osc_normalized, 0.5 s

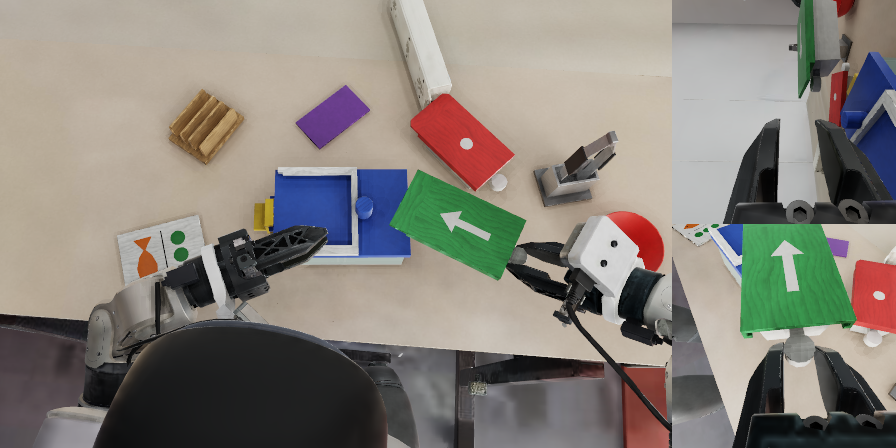R 245 -195 118, 32 74 -59, 92 -39 2, 20. L 223 18 148, 51 -86 0, -1 0 -100, 24. Camera 76 -27 682, 30 5 -95, 17 -99 0

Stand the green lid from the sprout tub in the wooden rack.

[0.023, 0.151, 0.047, 0.006, 0.007, 0.148, 1.00, 0.000, 0.000, 0.000, 0.000, 0.000, 0.000, 0.41]
